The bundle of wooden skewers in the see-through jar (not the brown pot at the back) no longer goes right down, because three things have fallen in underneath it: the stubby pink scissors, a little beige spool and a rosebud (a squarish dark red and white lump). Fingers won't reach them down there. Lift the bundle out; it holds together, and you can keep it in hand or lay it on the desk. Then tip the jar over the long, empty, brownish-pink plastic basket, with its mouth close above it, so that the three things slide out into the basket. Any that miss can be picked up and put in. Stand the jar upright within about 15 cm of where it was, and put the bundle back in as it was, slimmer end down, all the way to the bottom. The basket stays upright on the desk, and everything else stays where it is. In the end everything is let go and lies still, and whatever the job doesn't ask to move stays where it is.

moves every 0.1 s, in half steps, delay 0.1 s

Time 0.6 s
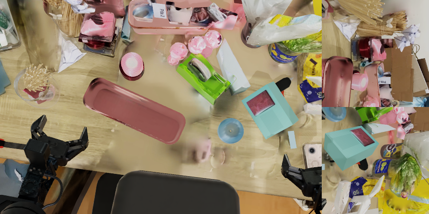C580 R592753269492558581599496513107e567695149 L436756290526533591596500472107e414693168

L391530523534492493500e479552564
L406532527532496494500
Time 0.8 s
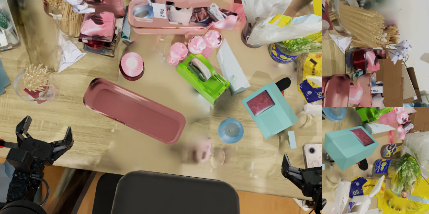C580 R592753269492558581599496513107e567695149 L425758291525521595597500475107e413697172

L416532529529496492500
L436522525522494494500
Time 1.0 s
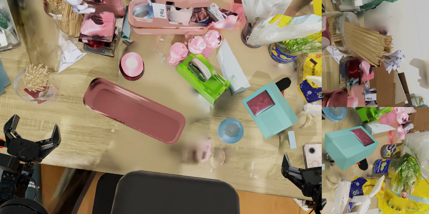C580 R592753269492558581599496513107e567695149 L416760293524509597597500475107e413703179

L455516520514494497500
L481506510508498497500e492514531
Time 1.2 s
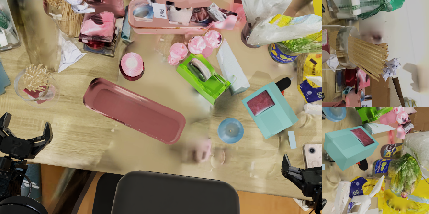C580 R592753269492558581599496513107e567695149 L410762295523502597597500477107e414708186

L492504505e487502515
hold
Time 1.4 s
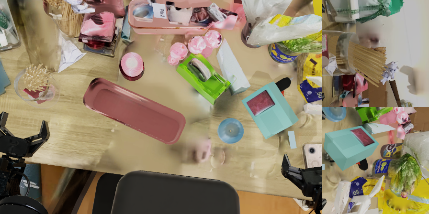C580 R592753269492558581599496513107e567695149 L408763296522500598598500478107e414709188

hold
hold
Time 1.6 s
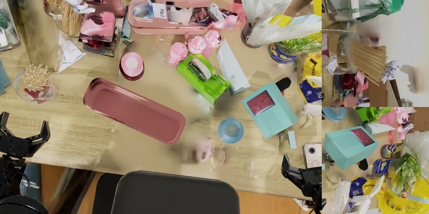C580 R592753269492558581599496513107e567695149 L409763296522500597597500478107e413709189

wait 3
L501494512
L504490524
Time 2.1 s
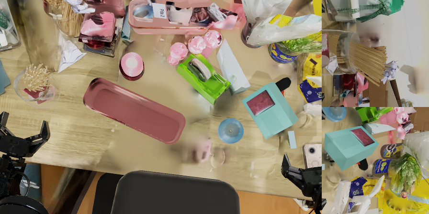C580 R592753269492558581599496513107e567695149 L408763296522500598598500478107e413709189

L512482545
L517480561
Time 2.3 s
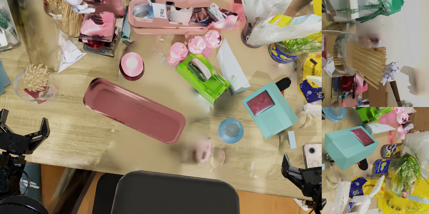C580 R592753269492558581599496513107e567695149 L408762299522500598598500478107e412709190

L517482567
L517486563e489510533
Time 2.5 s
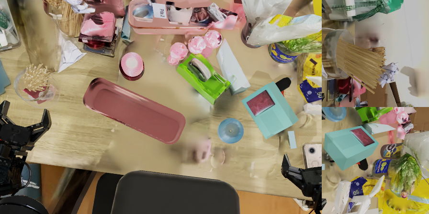C580 R592753269492558581599496513107e567695149 L410761305522500598598500478107e411710192

L517492557e491510535
L518494553
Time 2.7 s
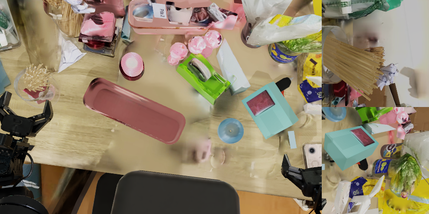C580 R592753269492558581599496513107e567695149 L411760311521500598598500479107e411711195

L513498537
L506500524
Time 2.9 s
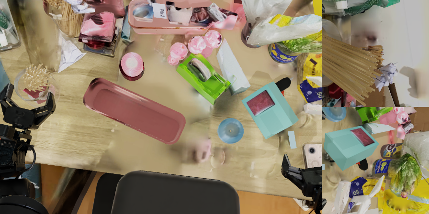C580 R592753269492558581599496513107e567695149 L413759316522499598598500478107e410712198

L503502512498500502463
L502502506498500502463
